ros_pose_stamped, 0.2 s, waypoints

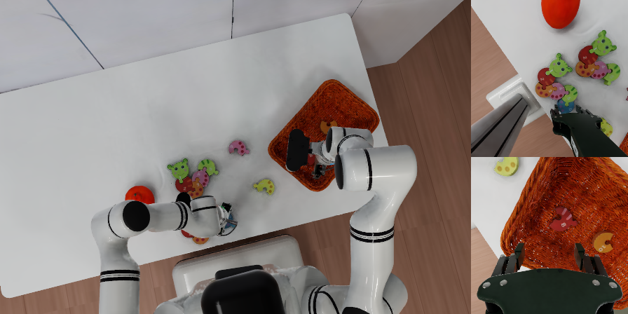R 307 -278 138, 1 0 -100, 93 -36 1, 62. L 209 1 30, -7 -10 -99, 84 -54 0, 55. Camera 198 -24 1417, 13 -3 -99, -22 -97 0
right_pose: {position: {x: 0.3071, y: -0.2776, z: 0.1377}, orientation: {x: 0.825, y: 0.565, z: 0.003, w: 0.002}}
right_gripper: {position: 0.0618}
left_pose: {position: {x: 0.2094, y: 0.0013, z: 0.0296}, orientation: {x: 0.877, y: 0.476, z: -0.054, w: 0.030}}
left_gripper: {position: 0.0554}

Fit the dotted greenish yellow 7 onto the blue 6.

right_pose: {position: {x: 0.3064, y: -0.2774, z: 0.1370}, orientation: {x: 0.826, y: 0.563, z: 0.002, w: 0.003}}
right_gripper: {position: 0.0632}
left_pose: {position: {x: 0.2150, y: -0.0067, z: 0.0494}, orientation: {x: 0.877, y: 0.477, z: -0.053, w: 0.029}}
left_gripper: {position: 0.0548}
